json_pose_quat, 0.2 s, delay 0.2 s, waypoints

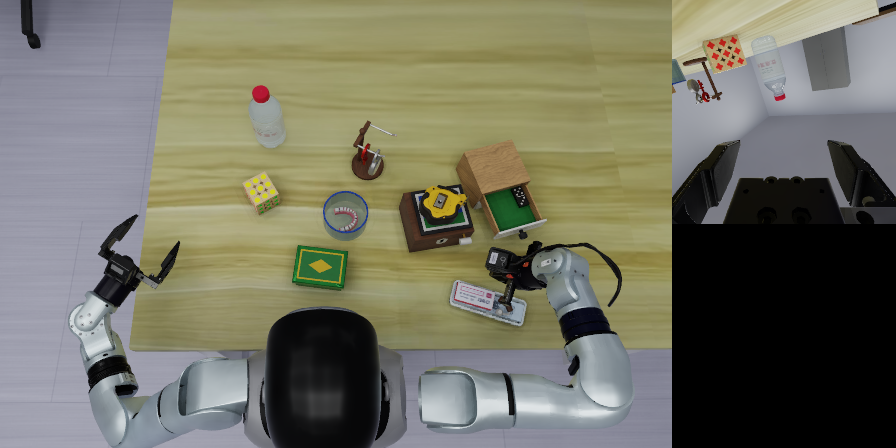R 225 -279 70, 21 34 -91, -95 31 -11, 0. L 254 313 125, 89 -46 0, 45 86 26, 79. Camera -32 7 975, 35 0 -94, 4 -100 2
{"right": {"position": [0.225, -0.279, 0.070], "rotation": [0.193, -0.585, 0.785, 0.076], "gripper": 0.000}, "left": {"position": [0.254, 0.313, 0.125], "rotation": [0.704, 0.256, 0.658, -0.077], "gripper": 0.079}}

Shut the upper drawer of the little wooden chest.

{"right": {"position": [0.300, -0.275, 0.117], "rotation": [0.416, -0.427, 0.801, 0.056]}, "left": {"position": [0.255, 0.313, 0.125], "rotation": [0.701, 0.259, 0.660, -0.081], "gripper": 0.080}}
